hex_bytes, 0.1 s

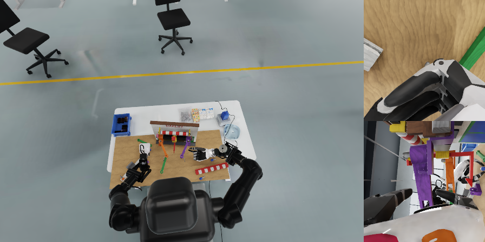R 54 1106 388, -94 -19 27, -18 98 8, 34, tips -25 117 190, -27 171 196, -32 130 140, -50 131 137, -69 135 136. L -264 1296 449, 12 98 14, -4 -13 99, 21, tips 25 125 189, 26 168 194, 33 132 138, 50 134 137, 68 137 134. Camera 1314, 0 87 49, 100 0 0

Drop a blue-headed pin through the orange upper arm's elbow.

8008008008008008009BF8008008008008008008008008008008008008008008008127FC801800800800FFF800800800800800800800800800800800800800800800
